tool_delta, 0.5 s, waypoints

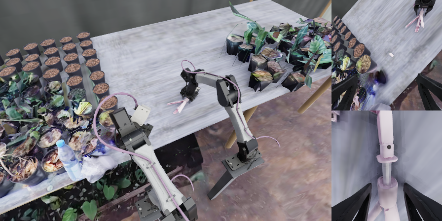R 142 911 797, -13 99 10, 75 16 -64, 50. L -130 633 428, -3 63 78, 88 38 -27, 90. Camera 1821, 0 79 61, 100 0 0

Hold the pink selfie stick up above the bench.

R500500500500500500458 L500500500
